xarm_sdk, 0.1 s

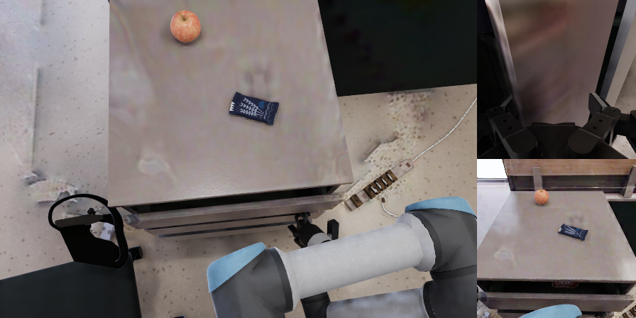R 329 -189 -383, 69 29 -66, -70 4 -71, 85. Camera 154 18 889, 30 -5 -95, -16 -99 0
arm.set_servo_cartesian([328.7, -189.1, -383.4, -133.0, 13.6, -79.2])
arm.set_gripper_position(847)

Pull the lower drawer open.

arm.set_servo_cartesian([322.8, -187.1, -384.3, -133.8, 13.8, -79.4])
arm.set_gripper_position(848)
